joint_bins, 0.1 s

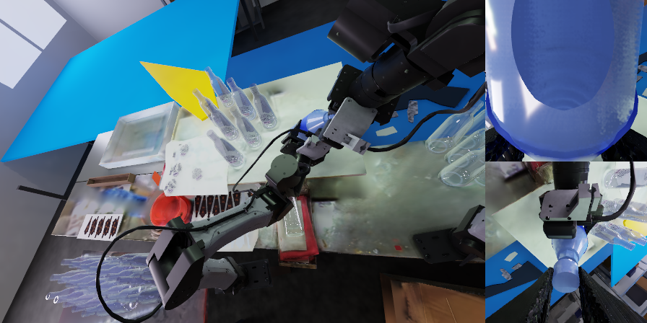R joints 38 91 120 -88 1 -102, 263 -101 341, 41 31 -86, 53 69 50, 30. L joints -56 94 48 43 -24 34, 328 -49 225, 84 -53 -7, -47 -68 -57, 67. Camera 3 -1 702, 50 28 -82, -13 -91 -39

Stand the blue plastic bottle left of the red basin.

129 127 125 130 129 129 63 128 128 128 128 128 128 73
